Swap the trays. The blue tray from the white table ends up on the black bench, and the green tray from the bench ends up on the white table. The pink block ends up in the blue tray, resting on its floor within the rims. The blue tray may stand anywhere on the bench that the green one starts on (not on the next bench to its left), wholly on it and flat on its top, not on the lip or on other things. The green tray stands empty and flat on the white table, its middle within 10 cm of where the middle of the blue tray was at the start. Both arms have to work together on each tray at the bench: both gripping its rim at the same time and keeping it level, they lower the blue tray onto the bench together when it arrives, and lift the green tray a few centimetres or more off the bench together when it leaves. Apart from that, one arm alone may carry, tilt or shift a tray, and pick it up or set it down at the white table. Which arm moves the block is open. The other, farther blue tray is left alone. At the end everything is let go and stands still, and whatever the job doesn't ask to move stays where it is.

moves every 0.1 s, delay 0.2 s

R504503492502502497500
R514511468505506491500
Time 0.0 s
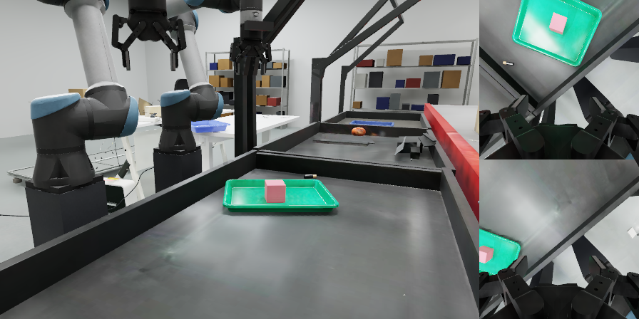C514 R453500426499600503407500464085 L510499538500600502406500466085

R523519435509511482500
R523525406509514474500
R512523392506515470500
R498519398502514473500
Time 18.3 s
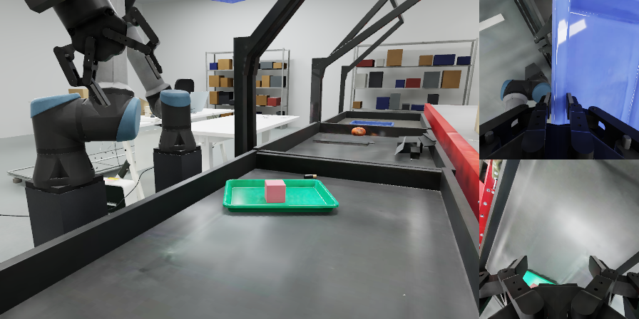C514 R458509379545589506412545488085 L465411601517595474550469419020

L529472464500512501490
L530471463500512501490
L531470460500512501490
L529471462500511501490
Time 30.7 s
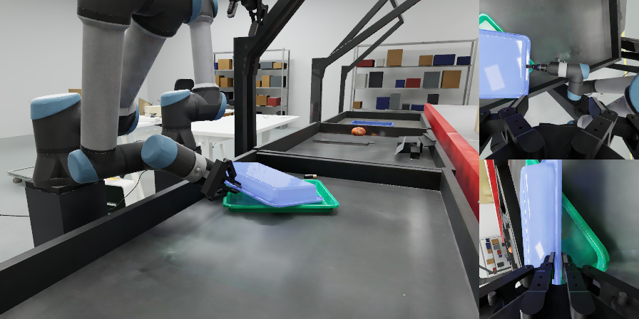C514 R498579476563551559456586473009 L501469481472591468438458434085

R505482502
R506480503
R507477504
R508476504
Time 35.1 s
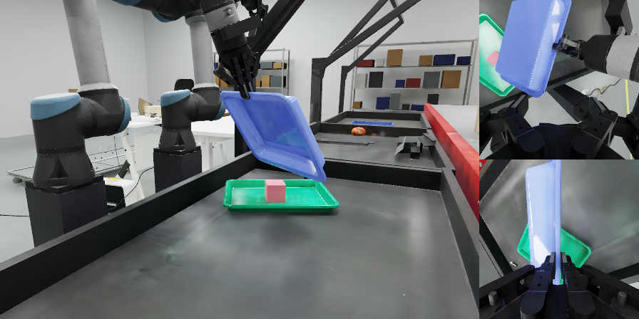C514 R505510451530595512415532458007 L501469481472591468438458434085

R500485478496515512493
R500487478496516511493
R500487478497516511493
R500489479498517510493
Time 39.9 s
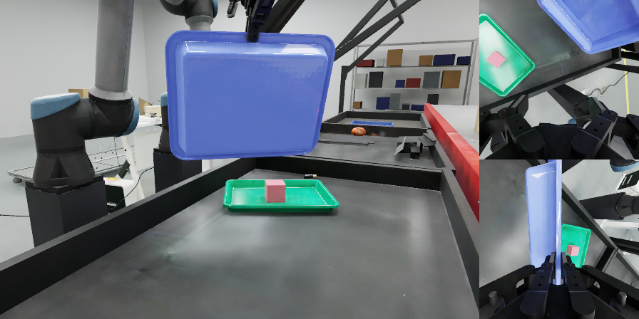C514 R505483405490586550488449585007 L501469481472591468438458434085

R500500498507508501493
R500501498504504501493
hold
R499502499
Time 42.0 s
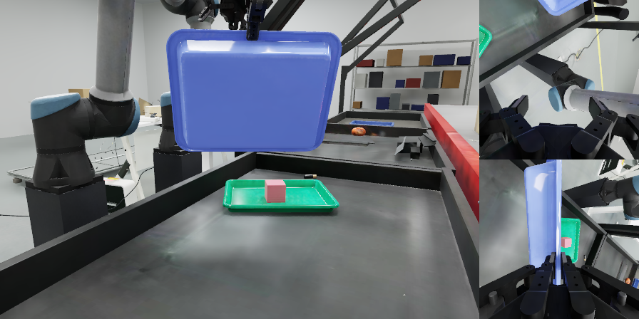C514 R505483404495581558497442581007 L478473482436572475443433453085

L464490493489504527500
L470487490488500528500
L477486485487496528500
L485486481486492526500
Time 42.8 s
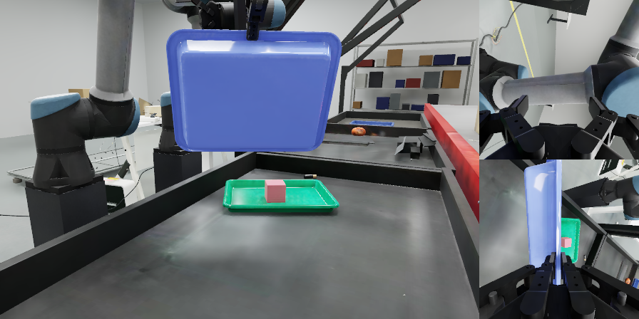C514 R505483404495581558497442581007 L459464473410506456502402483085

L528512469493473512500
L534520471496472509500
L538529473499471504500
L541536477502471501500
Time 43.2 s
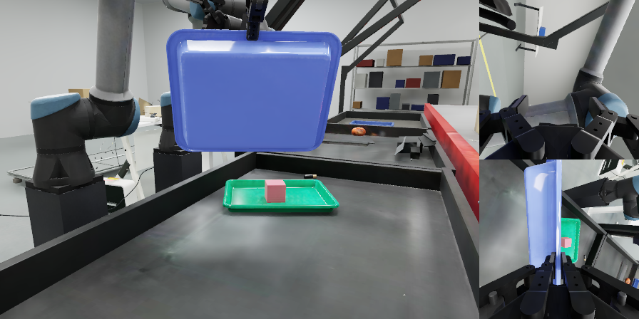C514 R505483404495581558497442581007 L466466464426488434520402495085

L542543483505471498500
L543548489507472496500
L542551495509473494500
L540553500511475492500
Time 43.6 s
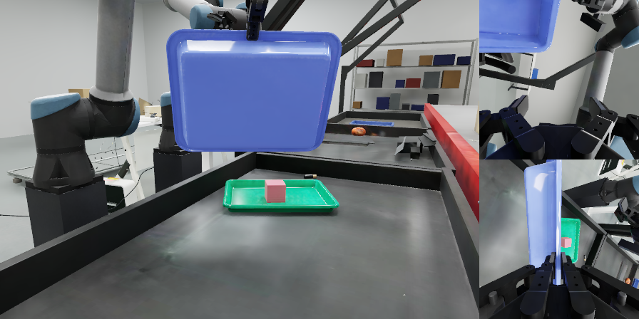C514 R505483404495581558497442581007 L483480455458490410521402501085

L536552506512478491500
L533551510513481491500
L529547513513484491500
L525542514513486492500
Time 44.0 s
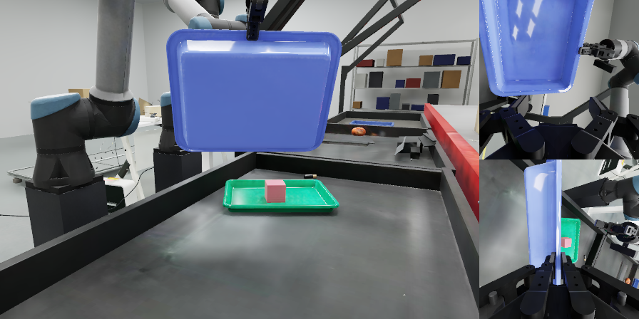C514 R505483404495581558497442581007 L496498456486506401511401493085

L521536514512489492500
L516530513510492494500
L512523511507494495500
L507515508504496498500
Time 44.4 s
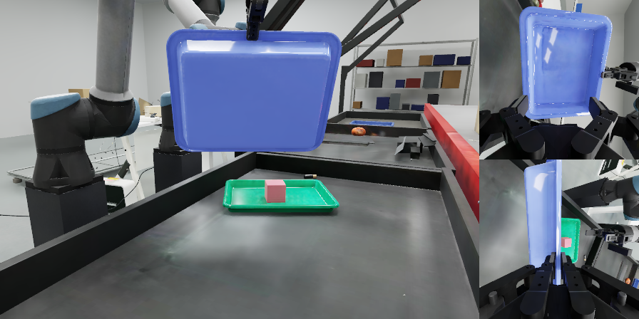C514 R505483404495581558497442581007 L504509461500519402504402481085

L504508504502498499500
L501503501
L501502501
L501502501
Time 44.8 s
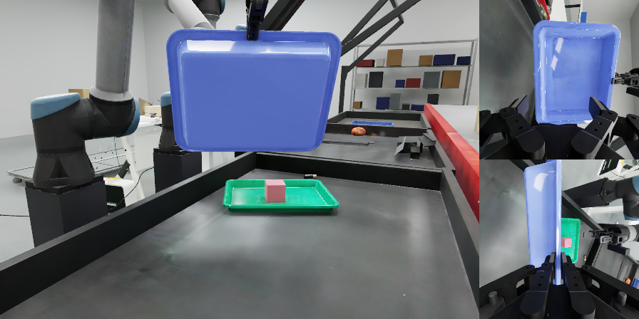C514 R505483404495581558497442581007 L506514463505523403501403477085

L501502501
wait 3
L501504496
L505511484498500500500
L508522469495500500500
L511532456492500499500
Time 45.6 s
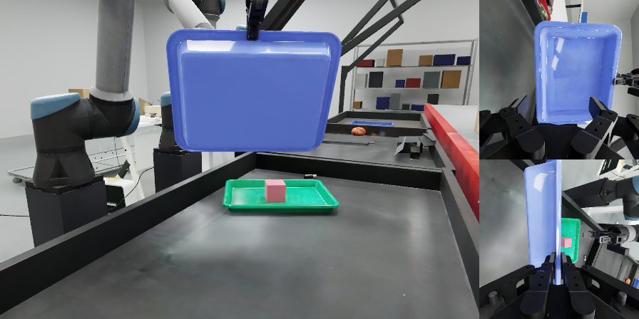C514 R505483404495581558497442581007 L507516461505524403501403477085

L509540450491500499500
L507543450491500500500
L503541456491501501500
L500534466492501501500
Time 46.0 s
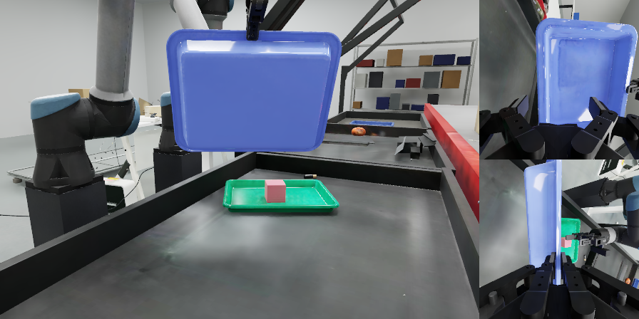C514 R505483404495581558497442581007 L510529445506513401501401487085

L499523479495501500500
L498510490
L499502496
L499499498
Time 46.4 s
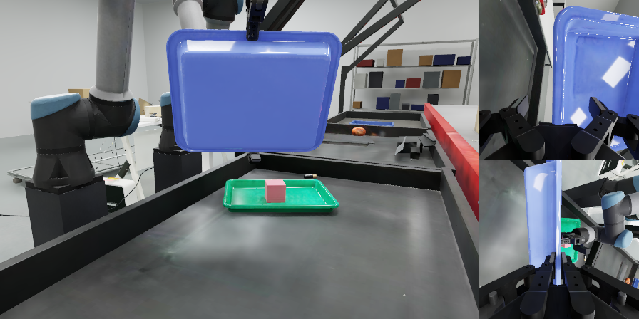C514 R505483404495581558497442581007 L510539437505507400501400493085

L499498498
L499498498
L499498498
L499498499
L499499499
hold
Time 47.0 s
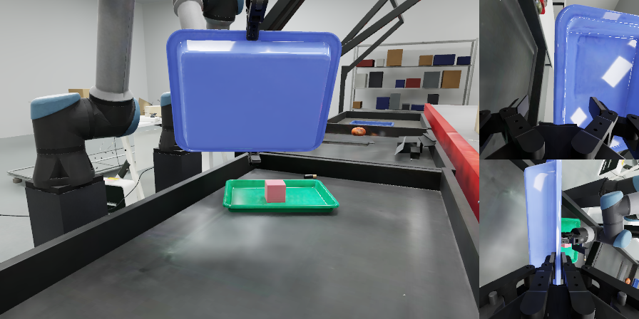C514 R505483404495581558497442581007 L510539436505507400501400494085

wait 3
L498500496500500500460
L496500492500500500460
L494501490500500500460
L494502491500500500470
L495502492500500500485
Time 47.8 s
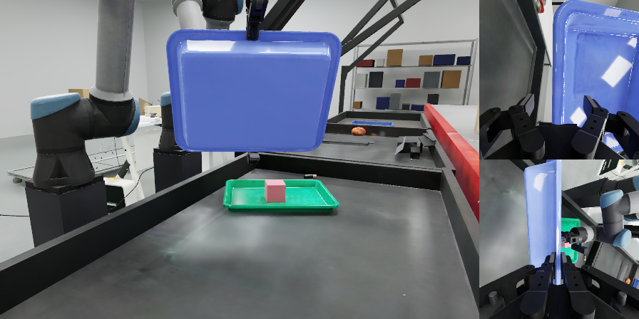C514 R505483404495581558497442581007 L509538434505506400501400494055

L496502493
L496502494
L496502494
L497502495
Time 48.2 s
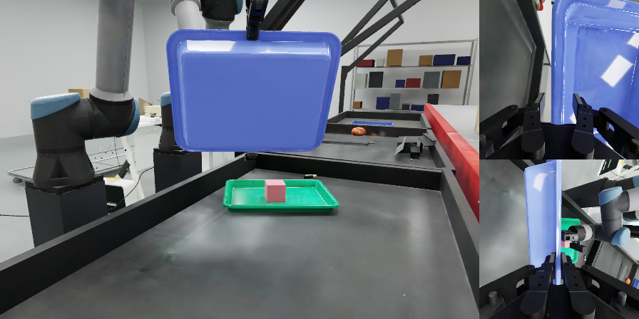C514 R505483404495581558497442581007 L507538431505506400501400494040

L499502496
L499503496
L499502496
L498503496
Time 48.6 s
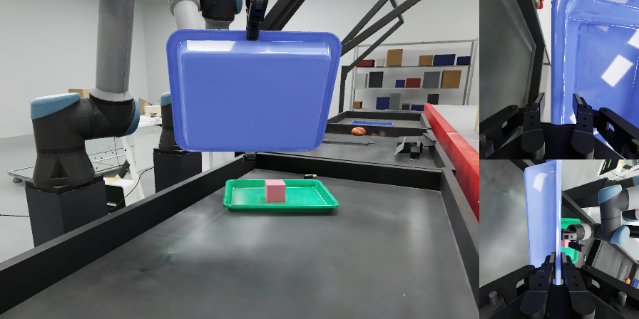C514 R505483404495581558497442581007 L506538430505506400501400494040

L499502496
L499502496
L499502497
L499503498
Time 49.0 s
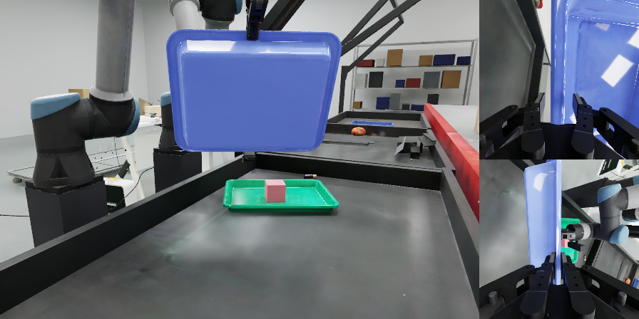C514 R505483404495581558497442581007 L506538428505506400501400494040

L499503497
L499502497
L499502497
L499503498
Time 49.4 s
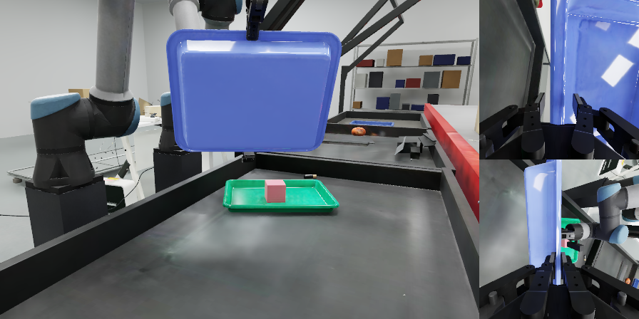C514 R505483404495581558497442581007 L505538427505506400501400494040

L499503497
L499503497
L499502497
L499502498
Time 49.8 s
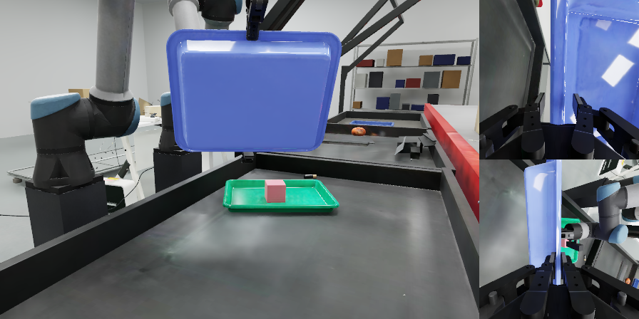C514 R505483404495581558497442581007 L505539426505506400501400494040

L500502499
L500502500
L500503500
L500503501
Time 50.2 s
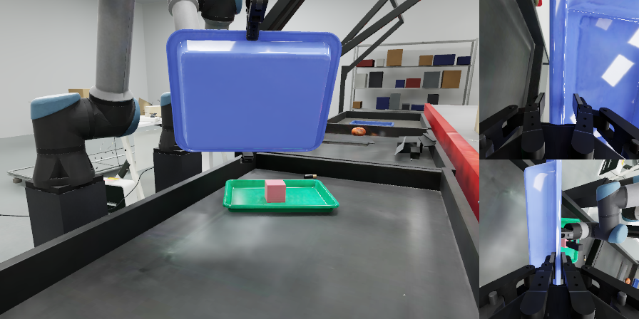C514 R505483404495581558497442581007 L505539426505506400501400494040

L500502501500500500460
L500501501500500500460
L500500501500500500461
L501501501500500500475
L501499500500500500479
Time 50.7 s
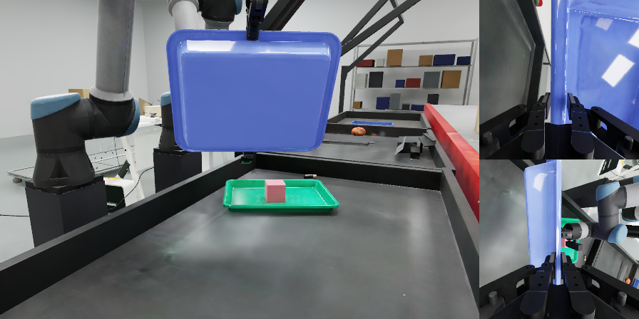C514 R505483404495581558497442581007 L505539426505506400501400494021

L501500500500500500479
L500500500500500500479
hold
hold
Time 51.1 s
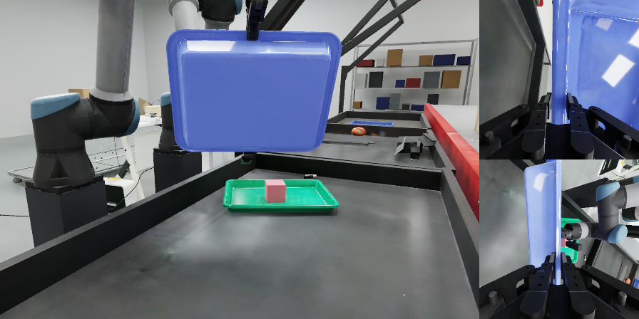C514 R505483404495581558497442581007 L505539426505506400501400494021

hold
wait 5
R500500500500500500540
R500500500500500500540
R500499500500500500540
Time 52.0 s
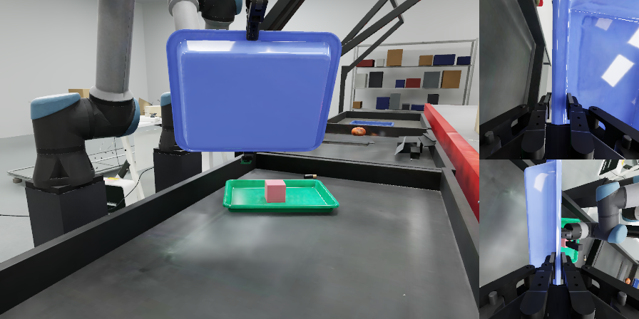C514 R505483404495581558497442581008 L505539426505506400501400494021

R500499500500500500540
R501497498500500500540
R501495496500500500540
R501488492500500500531
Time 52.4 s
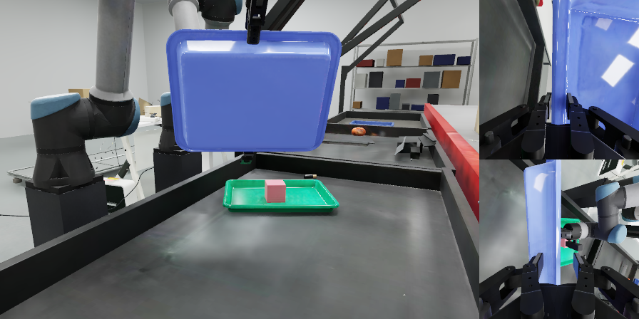C514 R505483404495581558497441581055 L505539426505506400501400494021

R501484489500500500519
R501479485499500500507
R501478483
R501480484
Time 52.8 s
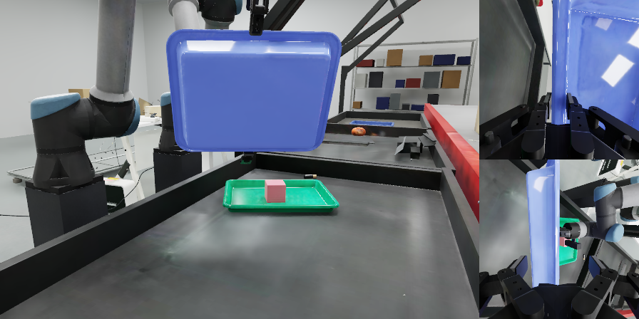C514 R505478401495581558497441581085 L505539426505506400501400494021

R501484487
R500492493
R500497496
hold
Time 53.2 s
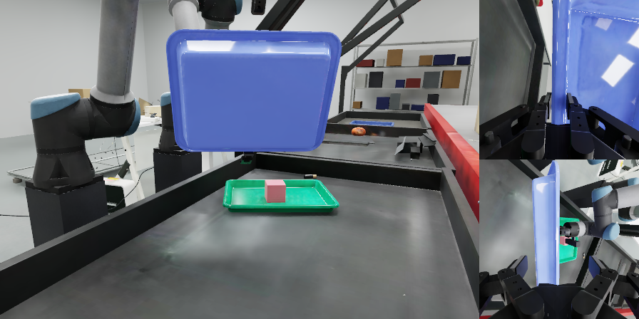C514 R506471397495581558497442581085 L505539426505506400501400494021

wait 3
L501501499
L501504497502500501490
L502509493505499501490
L503514489508499502490
L503519485510499502490
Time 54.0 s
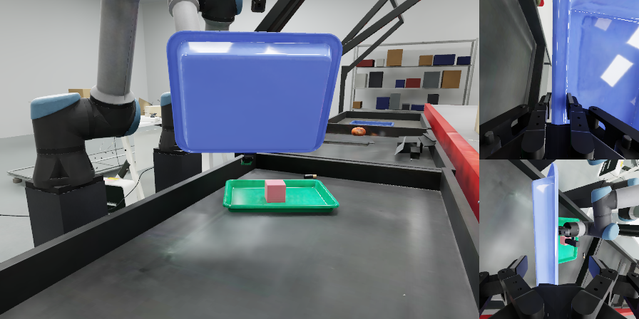C514 R506472397495581558497442581085 L505540425505507400501400493021

L503523483513499502490
L503526482515499502490
L503528482517499502490
L501529483518500503490
